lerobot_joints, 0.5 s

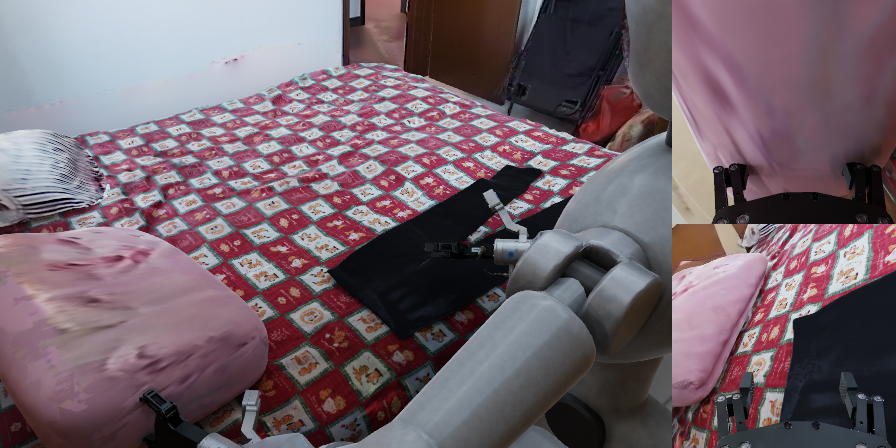R joints -14 -3 0 -100 30 29 22, 458 -71 136, 80 56 -21, 29 -66 -69, 69. L joints -1 73 52 -74 4 22 45, 429 625 132, 92 38 -9, -17 19 -97, 69. Camera -188 699 880, 66 -50 -56, -60 -80 0
{"right_j1.pos": -14.5, "right_j2.pos": -2.6, "right_j3.pos": -0.3, "right_j4.pos": -100.4, "right_j5.pos": 30.4, "right_j6.pos": 28.8, "right_j7.pos": 22.5, "right_grip.pos": 100, "left_j1.pos": -0.8, "left_j2.pos": 73.1, "left_j3.pos": 51.9, "left_j4.pos": -74.4, "left_j5.pos": 3.7, "left_j6.pos": 22.0, "left_j7.pos": 44.9, "left_grip.pos": 100}

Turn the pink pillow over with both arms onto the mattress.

{"right_j1.pos": -14.5, "right_j2.pos": -2.6, "right_j3.pos": -0.3, "right_j4.pos": -100.4, "right_j5.pos": 30.4, "right_j6.pos": 28.8, "right_j7.pos": 22.5, "right_grip.pos": 100, "left_j1.pos": -3.9, "left_j2.pos": 70.9, "left_j3.pos": 51.8, "left_j4.pos": -70.9, "left_j5.pos": 5.9, "left_j6.pos": 20.6, "left_j7.pos": 42.5, "left_grip.pos": 100}
